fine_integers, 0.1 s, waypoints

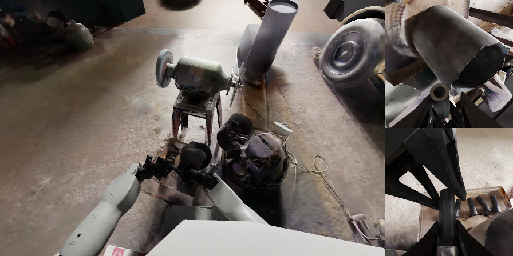R 353 149 194, 37 78 -51, 90 -43 0, 21. L 371 185 203, 32 -57 -76, 74 -36 58, 34. Base. Camera 161 59 1044, 47 2 -88, 2 -100 -1
35343,14854,19417,-19857,-12548,-11257,2054,37095,18531,20314,21365,11647,164,3366,0,0,0

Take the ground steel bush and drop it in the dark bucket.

35227,12704,21061,-19746,-12431,-11426,0,37912,20321,20626,21314,11595,96,3442,-1,0,0
